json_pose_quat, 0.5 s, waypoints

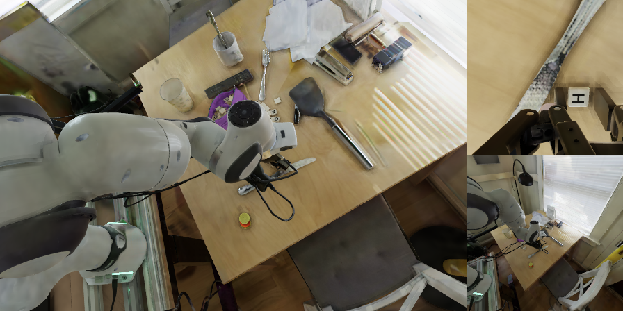R 506 113 15, 0 0 -100, -58 82 0, 33. Camera 552 -198 868, -17 41 -90, 92 -27 -29
{"arm": {"position": [0.506, 0.113, 0.015], "rotation": [0.001, -0.302, 0.953, -0.001], "gripper": 0.033}}

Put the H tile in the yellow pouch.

{"arm": {"position": [0.505, 0.113, 0.015], "rotation": [0.001, -0.302, 0.953, 0.000], "gripper": 0.000}}
